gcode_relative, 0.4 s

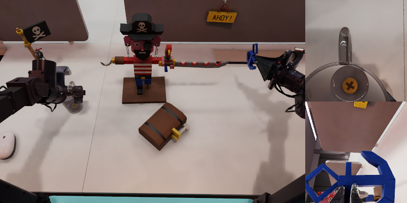R 457 -347 212, 80 59 -10, 0 -18 -98, 7. L 393 312 74, 50 3 -87, 5 -100 0, 74. Camera -21 -14 690, 54 2 -84, 2 -100 -1

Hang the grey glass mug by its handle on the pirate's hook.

T1 G91 G1 X0.0 Y0.0 Z0.0 A0.0 B0.0 C0.0 S0.0
T2 G91 G1 X-0.7 Y0.0 Z33.3 A0.0 B0.1 C0.0 S33.0
